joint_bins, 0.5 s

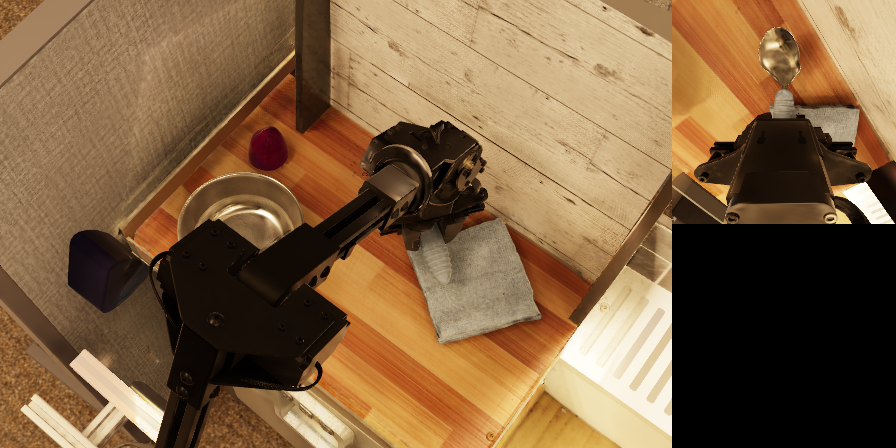R joints 1 25 8 3 58 -55, 364 4 47, 0 1 -100, 81 -59 0, 21. Camera 29 -156 843, 33 26 -91, 63 -78 0

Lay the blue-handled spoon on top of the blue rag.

103 131 128 128 125 103 0
